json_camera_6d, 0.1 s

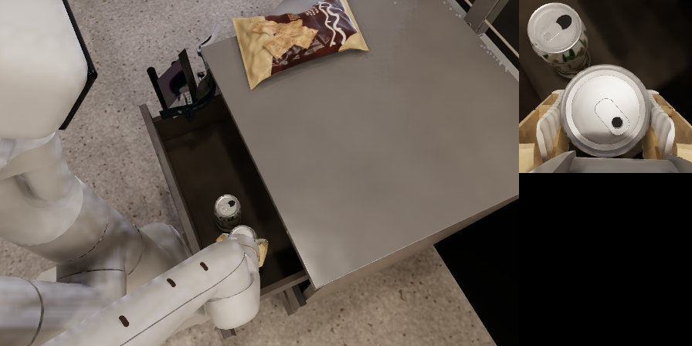R -34 149 823, 9 -10 99, 99 13 -7, 72. Camera 684, 0 -41 -91
{"arm": {"position": [-0.034, 0.149, 0.823], "rotation": [0.126, -0.985, -0.115, 0.988, 0.135, -0.074], "gripper": 0.072}}

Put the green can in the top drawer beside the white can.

{"arm": {"position": [-0.037, 0.158, 0.839], "rotation": [0.128, -0.986, -0.108, 0.989, 0.135, -0.062], "gripper": 0.033}}
